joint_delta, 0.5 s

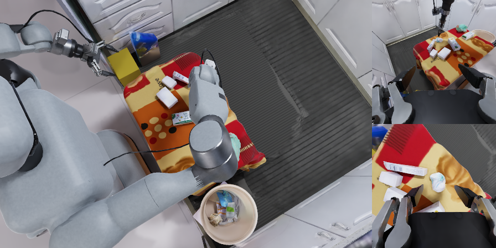R joints 32 90 -104 70 137 -37 18, 524 89 604, 12 12 -99, 67 -75 -1, 78. L joints 149 -46 -78 -126 -42 0 30, 252 330 728, 65 -43 -62, -55 -83 0, 100. Camera 269 -211 1700, 10 18 -98, 87 -50 0

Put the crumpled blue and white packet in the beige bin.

R489494518495489490511501
